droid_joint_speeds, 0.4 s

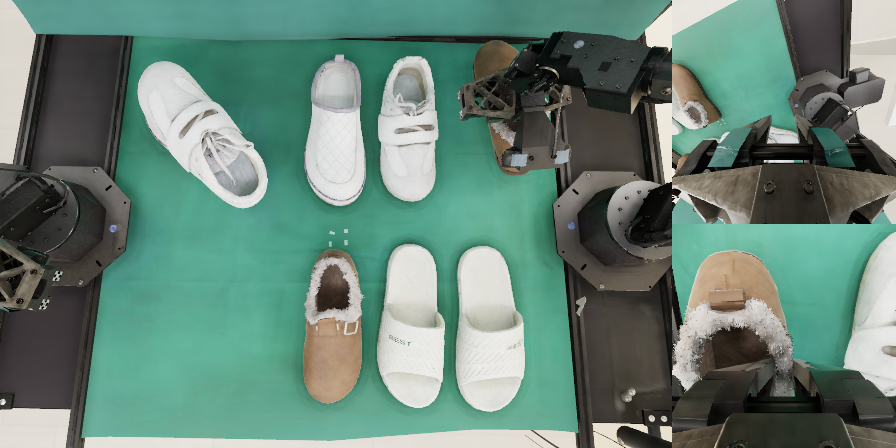R joints -35 -9 42 -8 53 -126, 178 -247 97, 13 0 -99, -9 100 -1, 10. L joints -46 -43 36 0 97 62, -100 364 248, 1 -1 -100, 32 95 0, 37. Camera -149 10 767, 21 0 -98, 1 -100 0

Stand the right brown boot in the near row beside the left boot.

[-0.02, -0.01, 0.01, 0.02, -0.01, -0.03, 1.00, 0.00, 0.00, 0.00, 0.00, 0.00, 0.00, 0.45]
